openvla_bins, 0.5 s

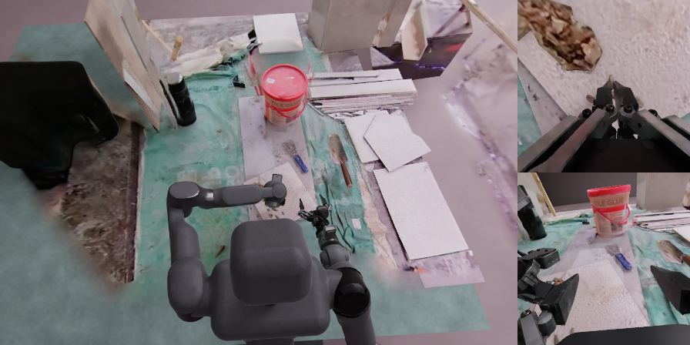R 223 107 1347, -19 -70 69, 98 -19 8, 88. L 79 150 1494, 6 24 97, 99 13 -9, 6. Camera 1442, -2 -47 -88

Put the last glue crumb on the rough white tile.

128 128 128 128 128 128 255 137 129 139 128 129 130 0
